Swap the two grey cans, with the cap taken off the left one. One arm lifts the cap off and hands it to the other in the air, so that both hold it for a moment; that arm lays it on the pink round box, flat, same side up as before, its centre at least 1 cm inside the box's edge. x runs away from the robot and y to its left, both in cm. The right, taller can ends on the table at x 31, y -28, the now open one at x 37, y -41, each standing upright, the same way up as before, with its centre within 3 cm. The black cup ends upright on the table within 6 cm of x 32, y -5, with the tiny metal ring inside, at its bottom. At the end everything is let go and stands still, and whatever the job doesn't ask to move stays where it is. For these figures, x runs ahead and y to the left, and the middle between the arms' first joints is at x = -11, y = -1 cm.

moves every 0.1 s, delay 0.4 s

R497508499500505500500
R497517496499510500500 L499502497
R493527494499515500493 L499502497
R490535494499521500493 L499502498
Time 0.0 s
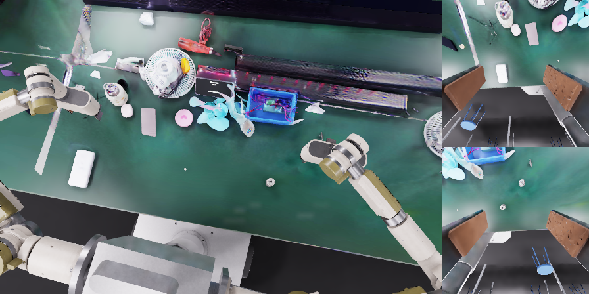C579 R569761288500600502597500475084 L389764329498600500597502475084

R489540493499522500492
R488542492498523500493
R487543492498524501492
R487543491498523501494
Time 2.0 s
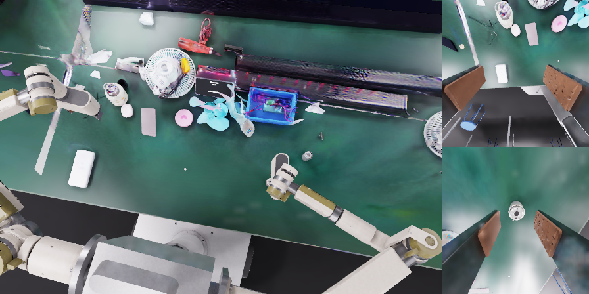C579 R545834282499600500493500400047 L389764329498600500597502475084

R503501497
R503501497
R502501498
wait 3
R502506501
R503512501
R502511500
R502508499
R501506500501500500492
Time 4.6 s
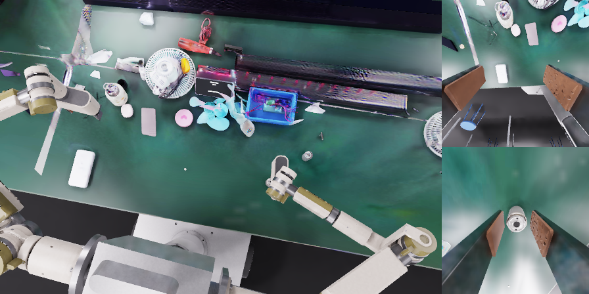C579 R546842281499600500492500400037 L389764329498600500597502475084

R500500500500500500495
R500500500500500500495
R500500501500500500495
R500500500500500500495
R500500500500500500495
R500500500500500500495
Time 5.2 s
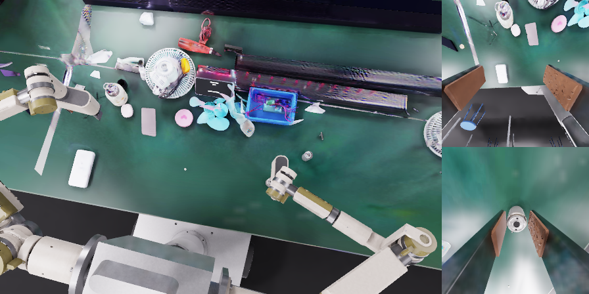C579 R546842281499600500492500400030 L389764329498600500597502475084

R500500500500500500495
R500500500500500500495
R500500500500500500509
hold
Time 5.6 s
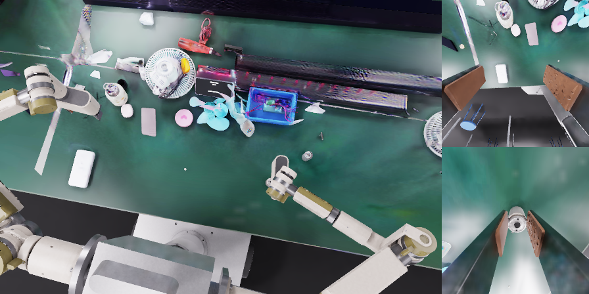C579 R546842281500600500492500400026 L389764329498600500597502475084

hold
hold
R500501500 L510504498500499497500
R500502500 L520508497499499494500
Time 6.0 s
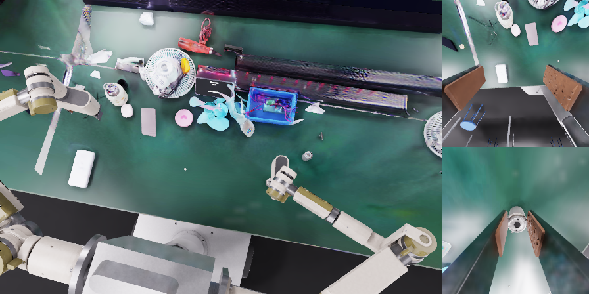C579 R546842281500600500492500400026 L389764329498600500597502475084

L533514494498499491490
L544519491498498489490
R500496500 L549522490498498487489
R500491500 L551523490498498486491
R499483500500500504500 L551523490497497486489
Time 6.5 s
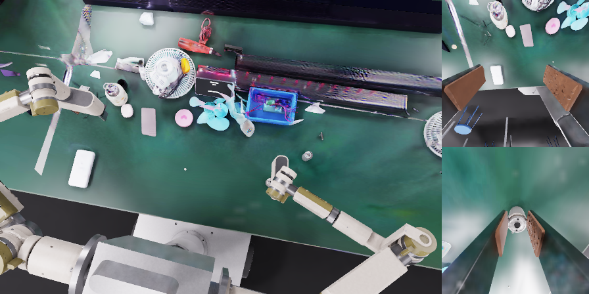C579 R546842281500600501492500400026 L395767329505600500597495476081

R499477501500500508500 L552523490497497486491
R495477506501500510500 L552523489498498486490
R489479511502500511500 L551524489498498486492
R482486515501500511500 L551524489497498486489
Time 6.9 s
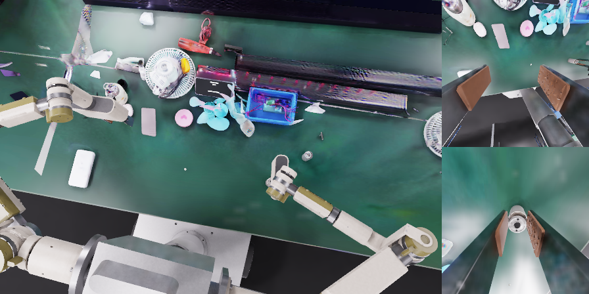C579 R546839281498600500492500400026 L417776325526597497595474480065

R478493517501500510500 L552524488497498486491
R477497517501500509500 L552524488497498487490
R477497517501500509500 L552523488497498487492
R476497517500500510500 L552524489498498487490
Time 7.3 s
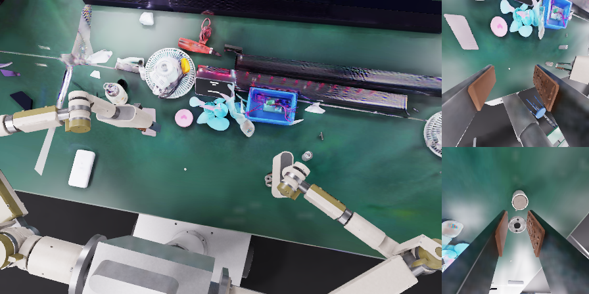C579 R541831284482598501493500400026 L440785321547588495587453485051

R476497517500500510500 L551525489498498487492
R476497517501500509500 L550526489498498488492
R476497517501500509500 L546528490498498490493
R476497517501500510500 L542529491498500495500
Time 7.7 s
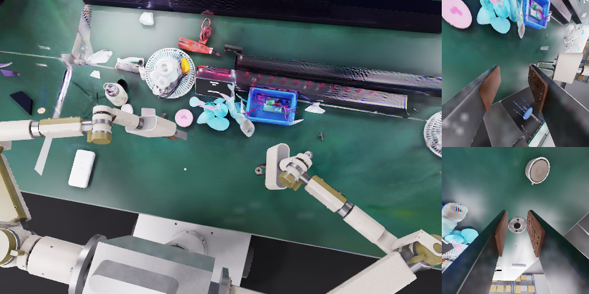C579 R531829292468595503492500400026 L464795316564576494576435490036

R476497517501500510500 L538529493
R476497517501500510500 L532525494
R476497517500500510500 L525520495
R476498517500500509500 L517513496
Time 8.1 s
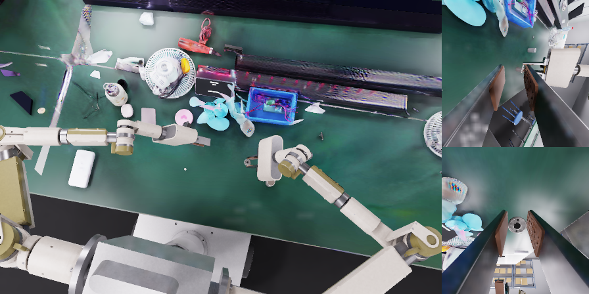C579 R521827299454589504492501400026 L484806313576565495564424494026

R476498517501500509500 L510507498
R487499508501500505500 L505503499
R498500501
hold
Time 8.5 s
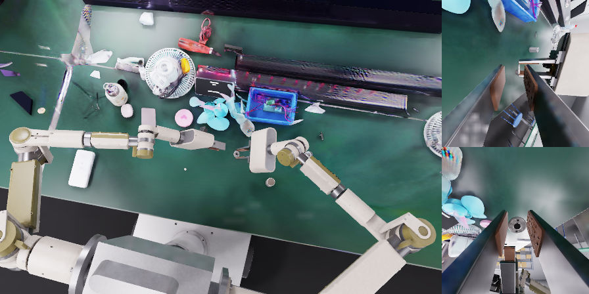C579 R510825307441580505492501400026 L497816311576564494564423494026

hold
hold
L503506500500500500495
L506511500500500500495
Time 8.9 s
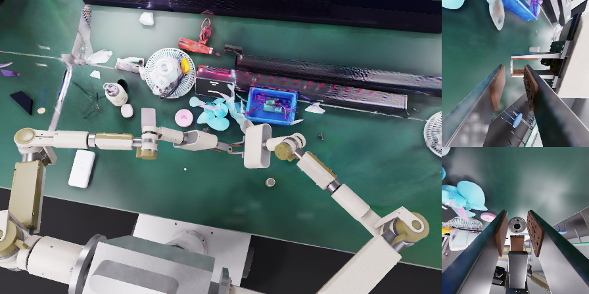C579 R505825311435576506492501400026 L498817311576564494564423494026

L505509500500500500492
L504506500500500500492
L505505499500500500494
L505504499
L503502500500500500494
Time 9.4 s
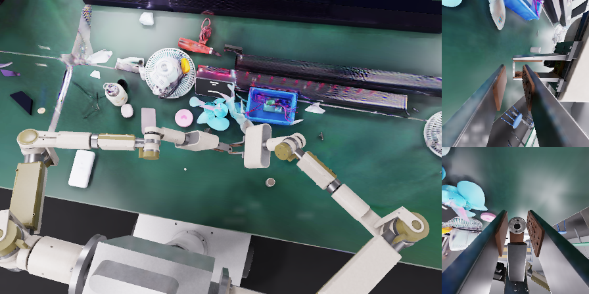C579 R505825311435576506492501400026 L500820311576564494564423494020

L500500500500500500495
L500500500500500500495
L500500500500500500495
hold
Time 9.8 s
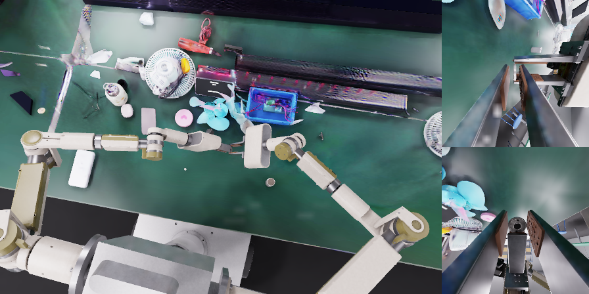C579 R505825311435576506492501400026 L502822311576564494564423495010

hold
hold
L500500500501500500506
hold
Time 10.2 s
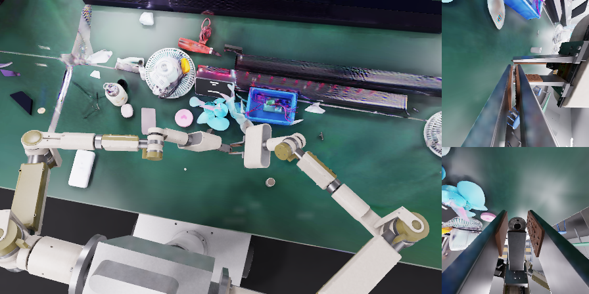C579 R505825311435576506492501400026 L502822311577564494564423495003

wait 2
R499500500499500500525
R499500500500500500525
R500500500500500500506
hold
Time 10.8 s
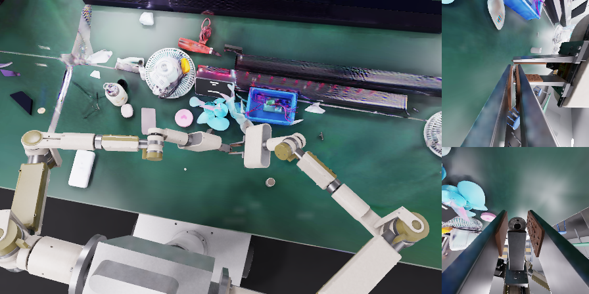C579 R505825311436576506492501400026 L502822311577564494564423494003

hold
hold
hold
hold
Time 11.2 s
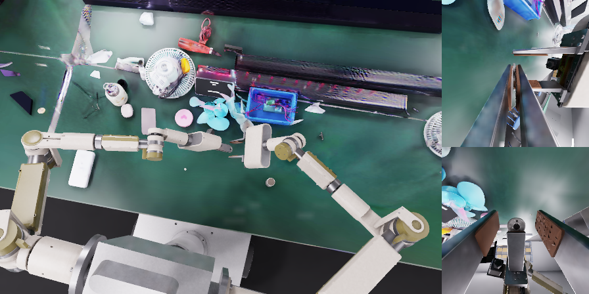C579 R505825310436576506492501400051 L502822311577564495564423494003

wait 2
R507492499 L494496501
R514483499 L488491502
R525486491500500494500 L482494508
R532492483500500487500 L478499514
R535500477499500483500 L467504524
R536506472499500480500 L459507531
R535507472499500479500 L455507535
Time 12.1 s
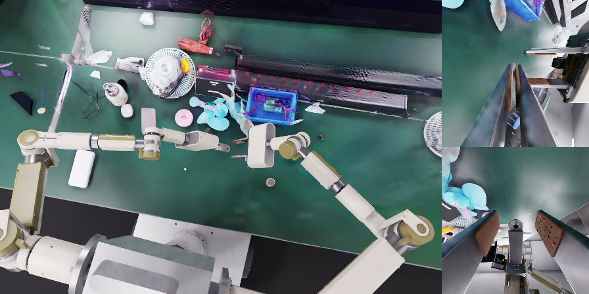C579 R509821309437578505492500400051 L499821311576564494564423494003

R534507471499499479500 L453507536
R535508471499500479500 L452508538
R534508472499500480500 L453507536
R528506477498499484500 L457511535
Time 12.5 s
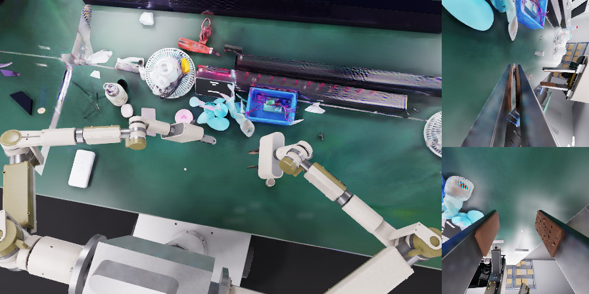C579 R524822298460592503492500400051 L484822321576564494564423493003

R522505480496499487500 L460516536
R511503489497500493500 L477525531
R501501498 L494533524
L500529514
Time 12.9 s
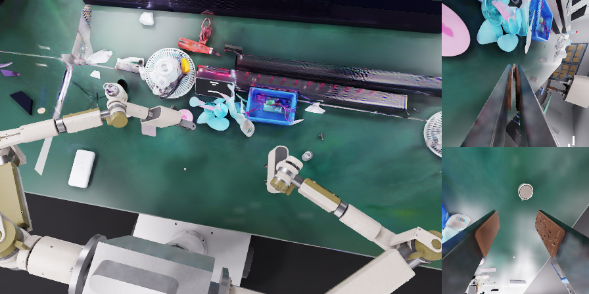C579 R540825286490600501492500400051 L464826336576564494564423493003

L502521508
L501510504
L501502501
hold
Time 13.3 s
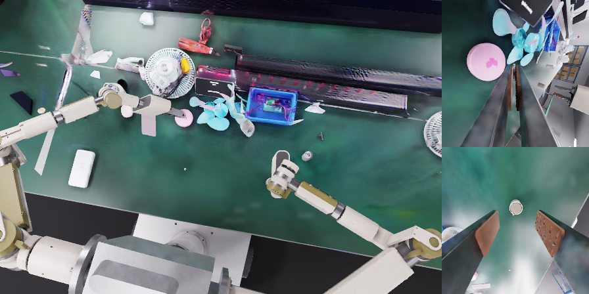C579 R544826282499600497492497400051 L456836349576565495564424493003

hold
hold
hold
L499507498500500500490
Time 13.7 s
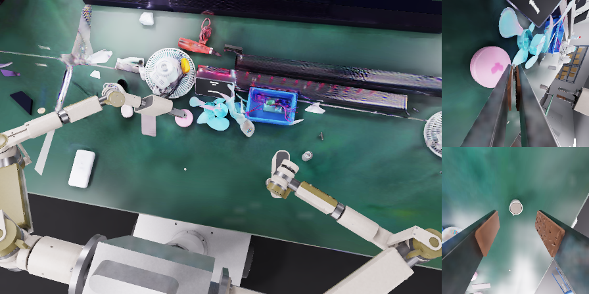C579 R544826282499600497492497400051 L456840350576565495564424494003

L499514497
L499512498
L500508499
L500506500
L500505500
L500503500499500500514
L501501500499500500507
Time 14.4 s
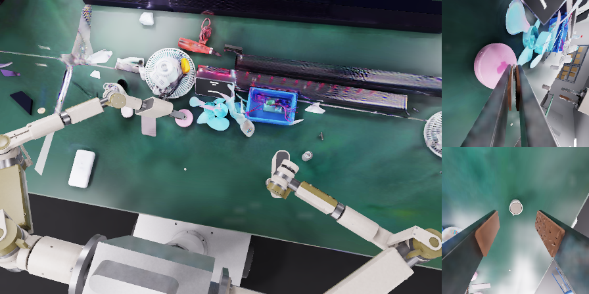C579 R544826282499600497492497400051 L456845349576565495564424493003

hold
hold
hold
hold
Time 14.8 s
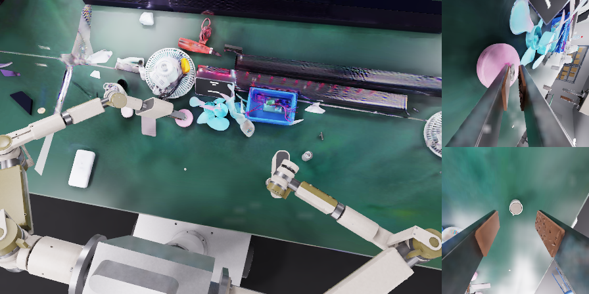C579 R544826282499600497492497400051 L456846350576565494564424494011

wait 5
L496500500
L492500500
L491500501
L491500501
L491496500
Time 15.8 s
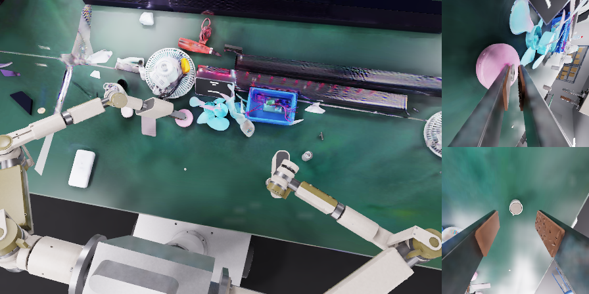C579 R544826282499600497492497400051 L456846350576565494564424494009

L492492498
L489481497
L486472496
L479465500502503506500
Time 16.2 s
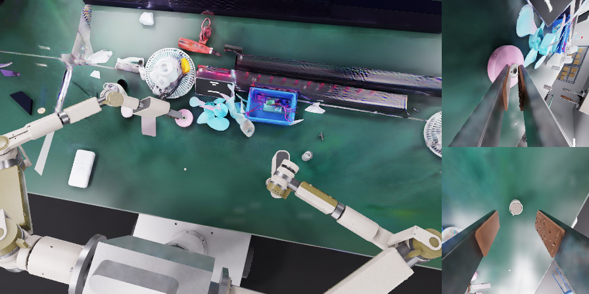C579 R544826282499600497492497400051 L452847350576565495564424494009

L471461504503507513500
L467457508504509516500
L464454511504509517500
L460459520505510519506
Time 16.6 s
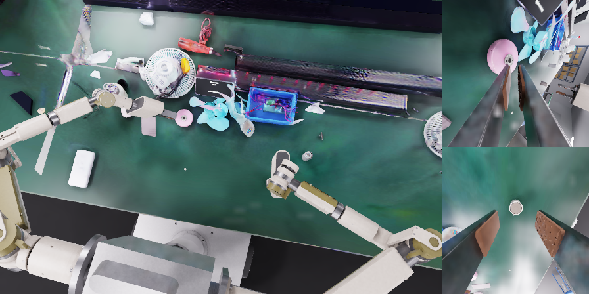C579 R544826282499600497492497400051 L447838348575566493566425494009

L457467528505510520506
L458480534504509518516
L458489539504509517514
L459496544504509517516
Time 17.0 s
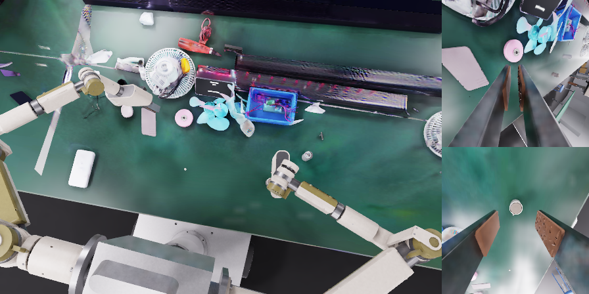C579 R544826282499600497492497400051 L431820351554583488581444481011

L459501544503509517513
L460505543503508518517
L461507543504508518514
L473525530502506512508
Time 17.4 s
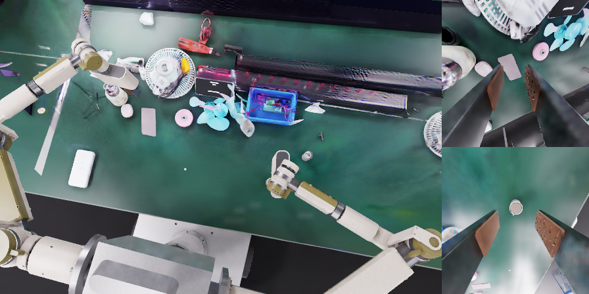C579 R544826282499600497492497400051 L412813366526596487589471465033

L485544519501503506500
L492546508500502503500
L499542501
L500530498
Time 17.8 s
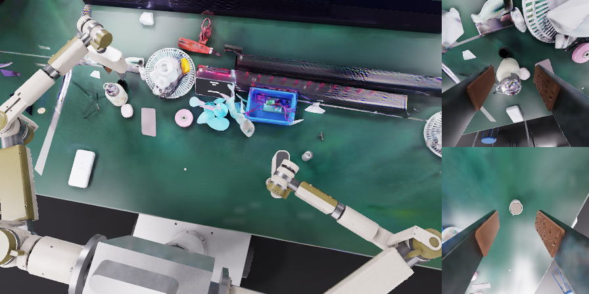C579 R544826282499600497492497400051 L394816384499600491588496452057

L500519498
L500509499
L500503499
hold
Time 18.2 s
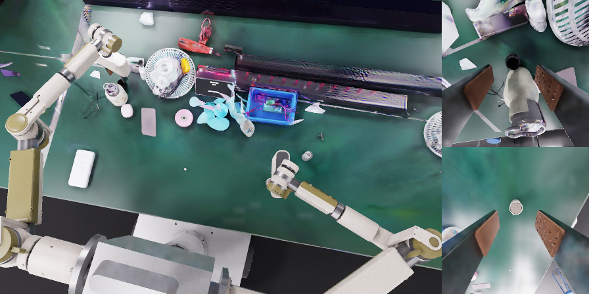C579 R544826282499600497492497400051 L391834388495600491587500450059

hold
hold
L498510501
L497520501
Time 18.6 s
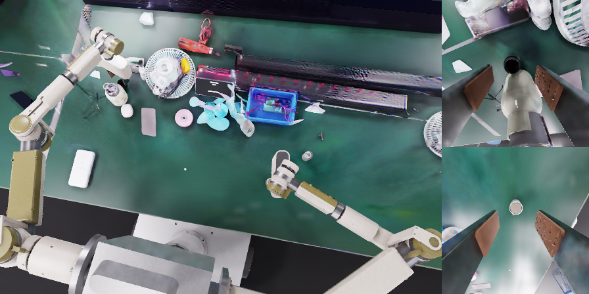C579 R544826282499600497492497400051 L391837388495600491587500450059

L497526499500500500494
L499528499500500500494
L500522499
L500516499
L500508499500500500470
L500502499500500500470
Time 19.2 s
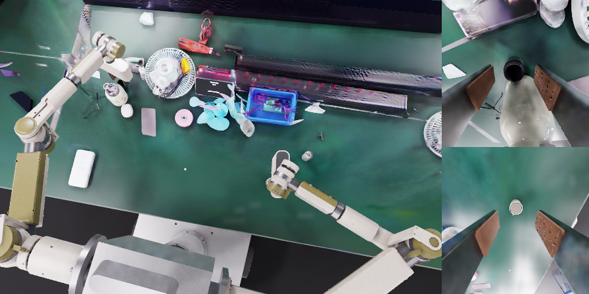C579 R544826282499600497492497400051 L390846388495600492587500450055

L500500500500500500490
L500500500500500500490
L500500500500500500490
hold
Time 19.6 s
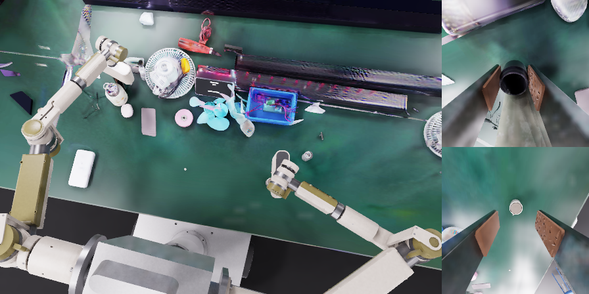C579 R544826282499600497492497400051 L390851388495600491587500450035

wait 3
L501488503500500500506
L501476506
L501460506
L501448504
L501443502
L499442502
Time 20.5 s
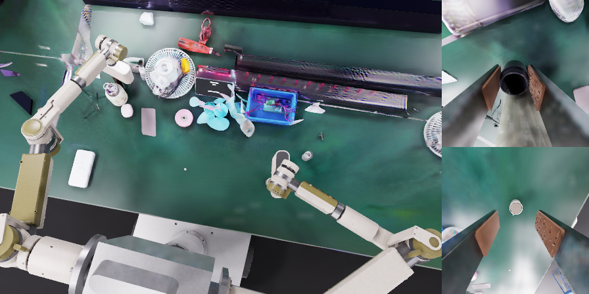C579 R544826282499600497492497400051 L390848388495599491587500450036

L507445495
L515448488
L527470476
L541491466
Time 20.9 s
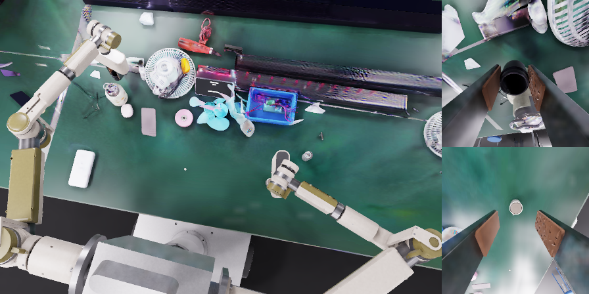C579 R544826282499600497492497400051 L390827389495599491587500450036

L542499462
L544501461
L544504461
L544506462
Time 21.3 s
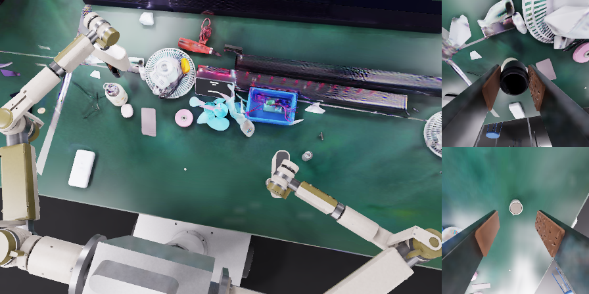C579 R544826282499600497492497400051 L399809382495600492587500451036

L544509462
L544511462
L543513463
L543515464
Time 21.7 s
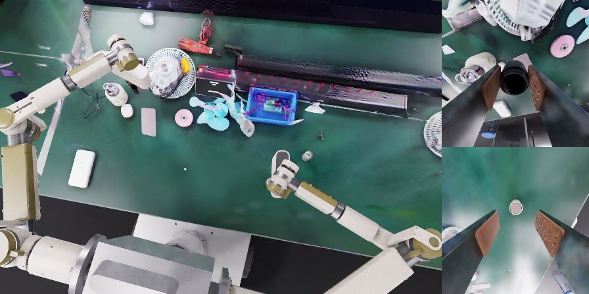C579 R544826282499600497492497400051 L418810365495600492587500451036

L544518463
L544519464
L543519464
L543519463
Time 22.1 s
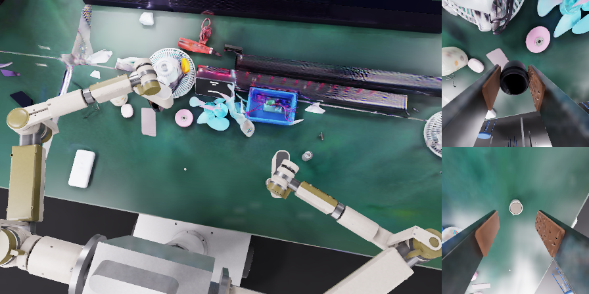C579 R544826282499600497492497400051 L437815349496600492587500451036

L544519462
L545519462
L545519463
L545519462
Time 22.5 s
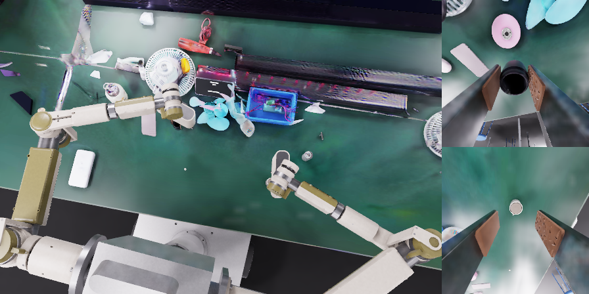C579 R544826282499600497492497400051 L456823333496600492587500451036

L539523466
L536525469
L522529480
L508533491
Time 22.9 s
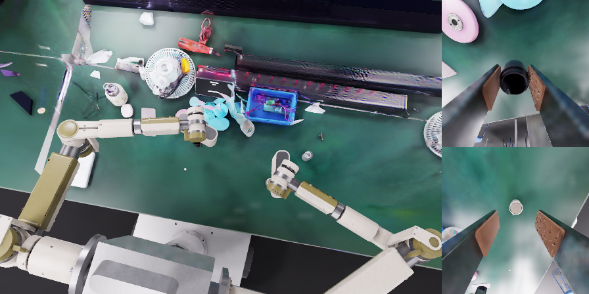C579 R544826282499600497492497400051 L475832318495600492587500451036

L502526497
L500517499
L500510499
L499507499
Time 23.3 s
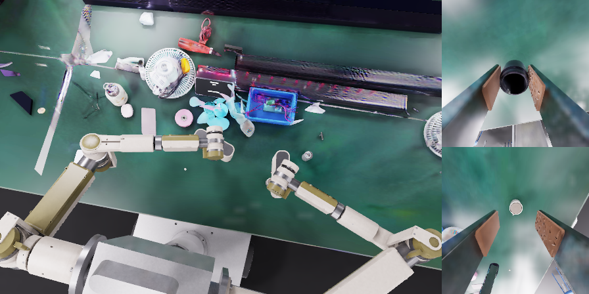C579 R544826282499600497492497400051 L487843308496600492587499450036

L500503500
hold
hold
hold
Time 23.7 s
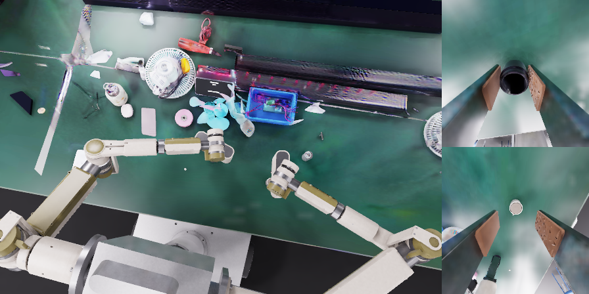C579 R544826282499600497492497400051 L487850308496600491587500450036

hold
L500500500500500500518
L500500500500500500518
L500500500500500500506
hold
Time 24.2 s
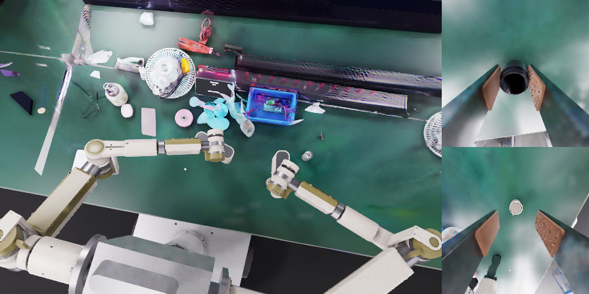C579 R544826282499600497492497400051 L487851308495600491587500450036

hold
hold
hold
hold
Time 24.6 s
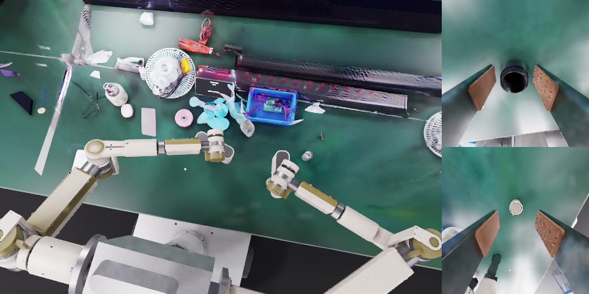C579 R544826282499600497492497400051 L487851308495600491587500450053

L500488500
L500477500
L487476496502500499495
L474478490503500498495
L460489486504500498489
L451500482504500498490
L450505481504500498487
L451507481504500498490
